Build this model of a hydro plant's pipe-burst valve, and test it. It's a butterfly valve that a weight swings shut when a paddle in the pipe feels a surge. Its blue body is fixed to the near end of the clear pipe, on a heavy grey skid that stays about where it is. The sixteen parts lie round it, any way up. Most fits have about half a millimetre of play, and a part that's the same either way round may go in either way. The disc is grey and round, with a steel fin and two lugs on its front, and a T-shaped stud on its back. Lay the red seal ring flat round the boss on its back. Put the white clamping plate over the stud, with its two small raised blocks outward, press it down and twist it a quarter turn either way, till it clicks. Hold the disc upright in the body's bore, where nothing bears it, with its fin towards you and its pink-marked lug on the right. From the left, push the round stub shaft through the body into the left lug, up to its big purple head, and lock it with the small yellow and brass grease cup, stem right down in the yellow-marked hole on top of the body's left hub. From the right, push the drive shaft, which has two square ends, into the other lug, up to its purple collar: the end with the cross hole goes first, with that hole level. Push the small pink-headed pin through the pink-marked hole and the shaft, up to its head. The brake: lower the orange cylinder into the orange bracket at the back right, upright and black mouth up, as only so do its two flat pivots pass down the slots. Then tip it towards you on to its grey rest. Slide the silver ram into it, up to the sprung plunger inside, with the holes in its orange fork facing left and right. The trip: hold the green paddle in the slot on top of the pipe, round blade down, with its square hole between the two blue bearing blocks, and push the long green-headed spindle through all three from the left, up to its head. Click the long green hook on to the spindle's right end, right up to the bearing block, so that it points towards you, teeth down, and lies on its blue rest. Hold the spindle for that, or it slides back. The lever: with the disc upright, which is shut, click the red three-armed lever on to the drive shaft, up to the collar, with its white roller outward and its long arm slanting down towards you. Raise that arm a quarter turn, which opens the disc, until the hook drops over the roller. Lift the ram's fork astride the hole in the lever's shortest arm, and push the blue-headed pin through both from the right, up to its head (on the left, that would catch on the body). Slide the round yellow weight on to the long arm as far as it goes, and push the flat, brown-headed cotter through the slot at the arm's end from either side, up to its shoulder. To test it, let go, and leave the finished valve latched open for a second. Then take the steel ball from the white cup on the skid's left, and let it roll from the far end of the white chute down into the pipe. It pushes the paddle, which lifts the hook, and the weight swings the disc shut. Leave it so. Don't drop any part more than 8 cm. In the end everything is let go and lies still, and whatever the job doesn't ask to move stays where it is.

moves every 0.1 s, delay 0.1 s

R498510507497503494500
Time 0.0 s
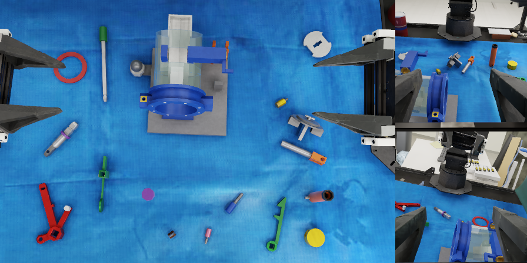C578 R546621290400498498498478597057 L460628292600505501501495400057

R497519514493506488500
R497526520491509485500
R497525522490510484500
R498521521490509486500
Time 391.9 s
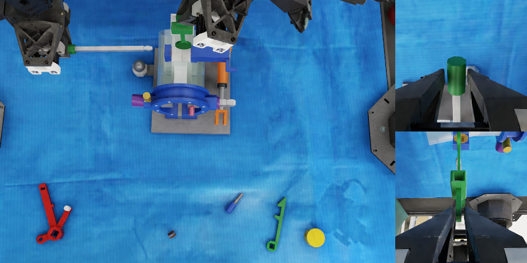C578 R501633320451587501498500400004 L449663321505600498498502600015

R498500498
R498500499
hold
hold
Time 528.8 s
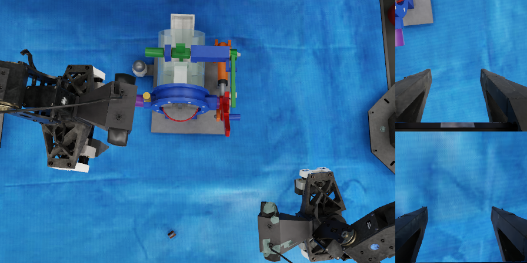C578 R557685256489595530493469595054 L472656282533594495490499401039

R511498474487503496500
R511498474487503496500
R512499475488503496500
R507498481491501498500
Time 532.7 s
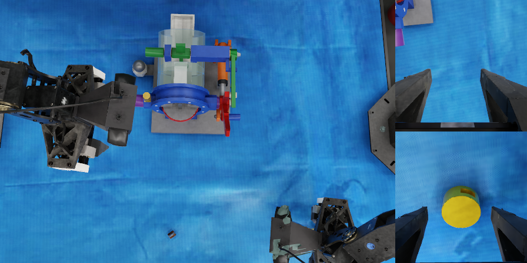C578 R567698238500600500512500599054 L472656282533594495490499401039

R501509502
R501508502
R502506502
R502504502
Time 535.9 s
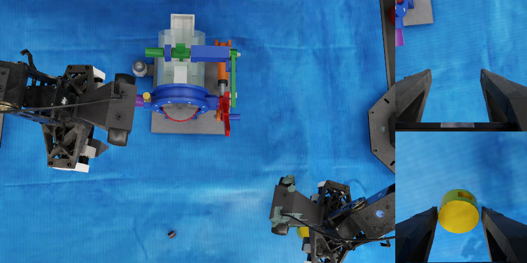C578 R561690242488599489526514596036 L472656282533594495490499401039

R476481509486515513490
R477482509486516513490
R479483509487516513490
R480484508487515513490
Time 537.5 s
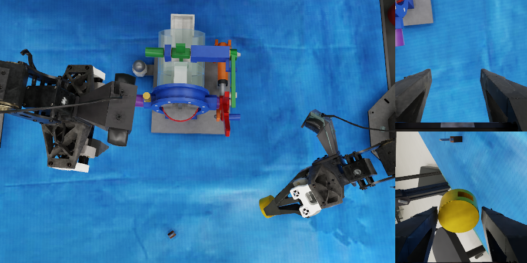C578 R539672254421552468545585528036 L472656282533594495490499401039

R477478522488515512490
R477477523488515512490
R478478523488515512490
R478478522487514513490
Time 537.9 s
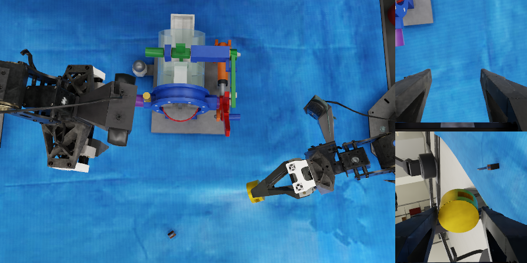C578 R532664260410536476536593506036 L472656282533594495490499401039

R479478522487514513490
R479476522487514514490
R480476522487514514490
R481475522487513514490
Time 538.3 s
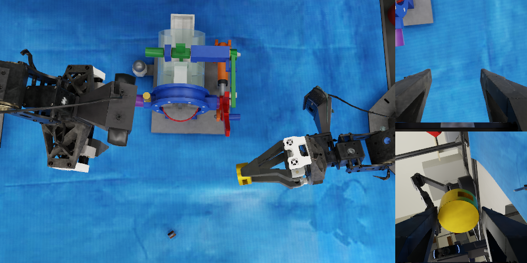C578 R526659267403521486523596485036 L472656282533594495490499401039

R483476521487513515490
R484477521487513515490
R488485517491509511490
R492492513496505507490
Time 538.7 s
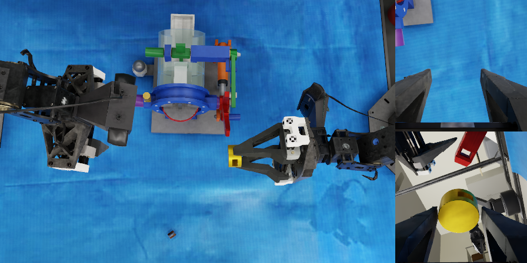C578 R522653273400507497508594468036 L472656282533594495490499401039

R494497511499503505490
R494498510500502504490
R496498508501501503490
R497499508
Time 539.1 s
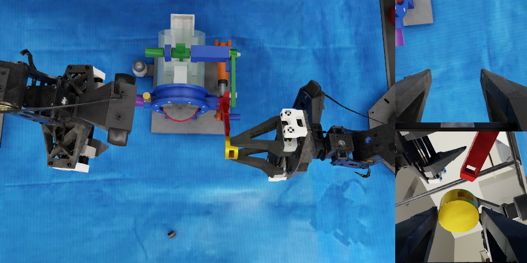C578 R521653276400502501501593463036 L472656282533594495490499401039

R497499506
R498499505
R498498504
R499498503
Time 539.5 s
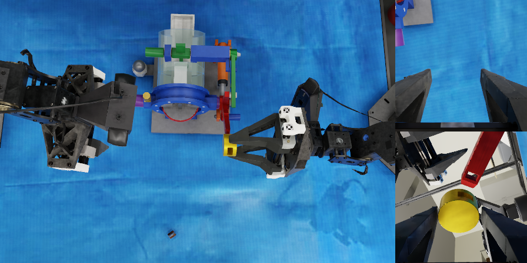C578 R520653277400501501501593464036 L472656282533594495490499401039

R499498503
R499498503
R499499503
R499499502
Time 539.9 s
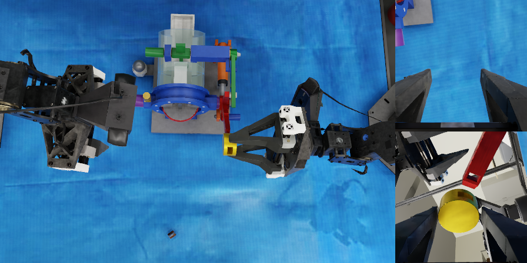C578 R520653277400501501500593464036 L472656282533594495490499401039

hold
hold
hold
hold
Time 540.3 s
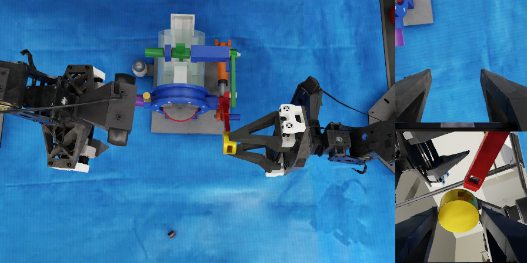C578 R520653278400500502500593464036 L472656282533594495490499401039

R499501501
R499502504
R499503504
R500504504
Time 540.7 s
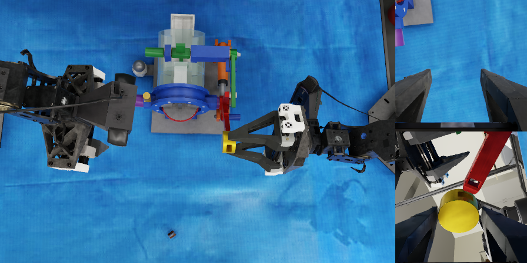C578 R520654279400500502500594465036 L472656282533594495490499401039

R501504503
R501505503
R501506503
R502506504
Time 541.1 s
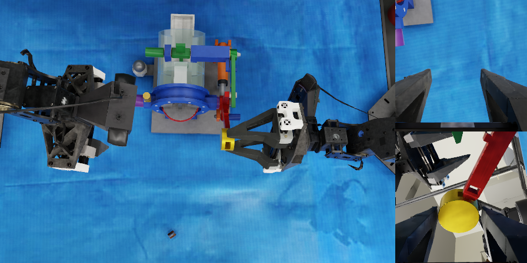C578 R519654279400499501499594465036 L472656282533594495490499401039

R502506504
R502505504
R503505504
R502505504
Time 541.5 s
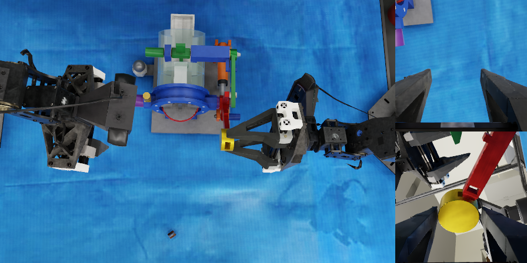C578 R519654279400499500499594465036 L472656282533594495490499401039

R502505504
R502505504
R502505504
R501503504
R502504503
R501503503
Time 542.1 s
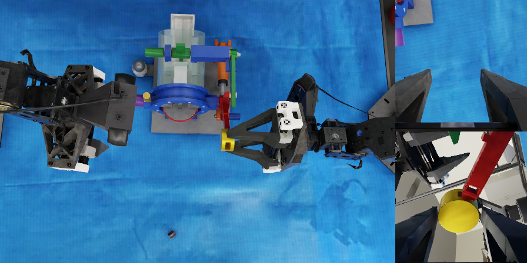C578 R519654279400499500499593465036 L472656282533594495490499401039

R501503504
R501503504
R501503504
R500503503
R500503503
R501503504
R500502503
R500502503
R500502502
R500501501500502499490
R500500500
R500499499
R499498497
R499498496501501500490
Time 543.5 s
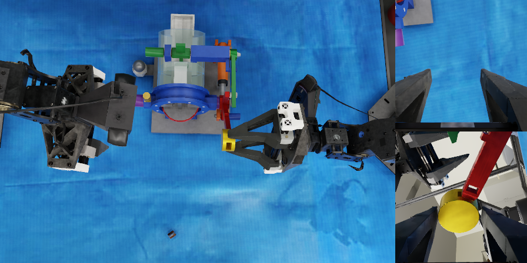C578 R520655279400500502499593464036 L472656282533594495490499401039

R499498497
R499498497
R499498497
R499498497
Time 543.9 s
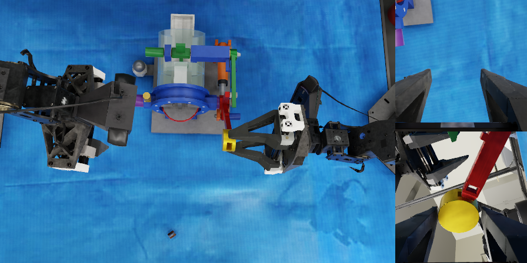C578 R520655279400500503499594465036 L472656282533594495490499401039

R499498497
R499498497
R499498497
R498498498
R498497498
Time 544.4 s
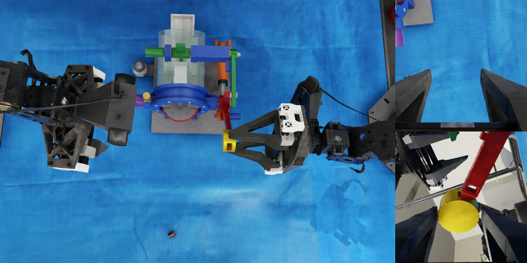C578 R520655279400500503499594465036 L472656282533594495490499401039

R499498498
R499498499
R499499499
R499498499
R499498498
R499499499
R499499499
hold
R501499500500499501490
R501499499500498501490
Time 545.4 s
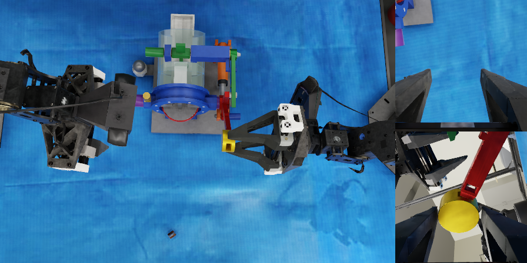C578 R520655279400501503500594465036 L472656282533594495490499401039

R502500500
R503501499500497501490
R503502500
R504505502
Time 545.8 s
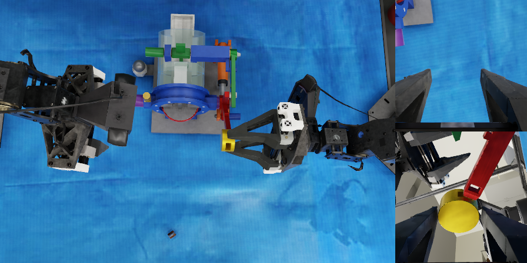C578 R519654279400499501498594465036 L472656282533594495490499401039

R504506502
R504506503
R503505503
R503506503
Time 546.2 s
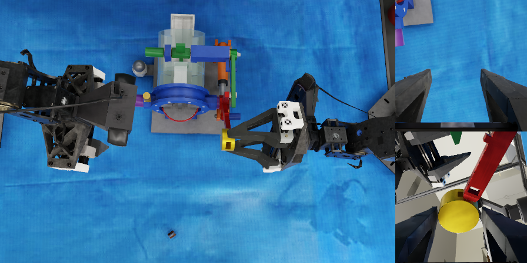C578 R519654279400498500498594465036 L472656282533594495490499401039

R504506502
R504505502
R504506503
R503505502
R503505503
R502504502
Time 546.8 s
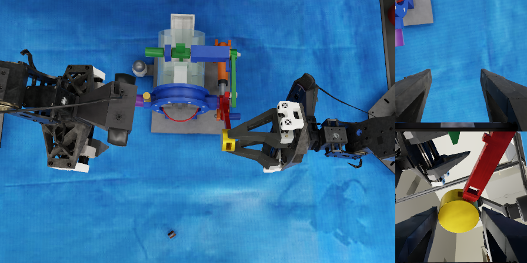C578 R520654279400498499498594465036 L472656282533594495490499401039

R502504503
R502503502
R501503502
R501502502
R501502503
R501502503
R500502503
R501502503
R501502503
R500502503
R500502503
R500502503
R500502503
R501501501
R501499499500500499490
R501498498
R502496496501499501490
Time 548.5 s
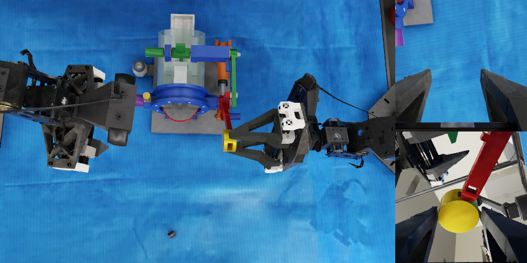C578 R520655279400498499499594465036 L472656282533594495490499401039

R502497496
R501498496
R500497497
R500497497
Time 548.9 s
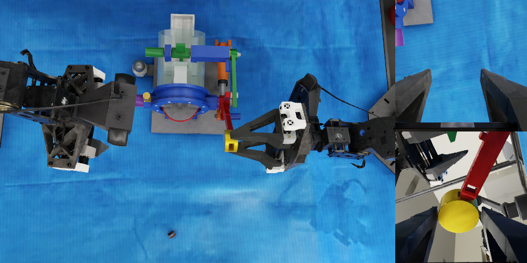C578 R521655279400499499499594465036 L472656282533594495490499401039

R499497496
R500497496
R500497497
R500497497
R499498497
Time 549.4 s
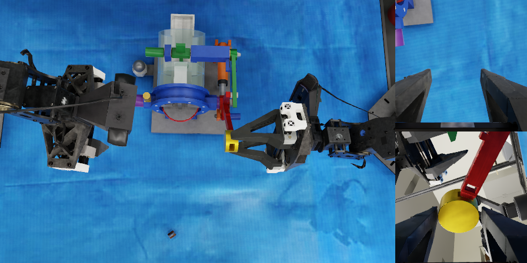C578 R521655279400499499499594466036 L472656282533594495490499401039

R500498498
R500498498
R499498498
R499498499
R500498499
R500498499
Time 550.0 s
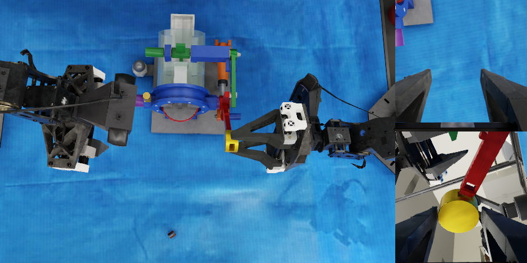C578 R521655279400498499499594466036 L472656282533594495490499401039

R500499499
R499498499
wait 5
R498499500
R497499500
R497499500
R498500500
R498500500
R498500500
R498500500
hold
hold
